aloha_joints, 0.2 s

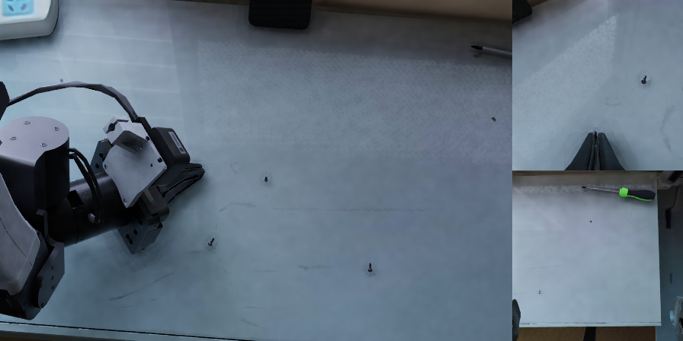R joints -12 77 98 -85 -6 -11, 272 -273 318, 46 1 -89, 1 -100 -1, 98. L joints -8 116 17 67 41 23, 310 75 12, 54 -74 -39, -81 -59 -1, 3. Camera 2 0 718, 41 1 -91, 8 -100 3
[-0.143, 2.029, 0.304, 1.170, 0.718, 0.399, 0.03, -0.216, 1.348, 1.719, -1.480, -0.106, -0.195, 1.00]

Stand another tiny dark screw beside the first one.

[-0.147, 2.030, 0.290, 1.181, 0.736, 0.388, 0.00, -0.216, 1.348, 1.719, -1.480, -0.106, -0.195, 1.00]
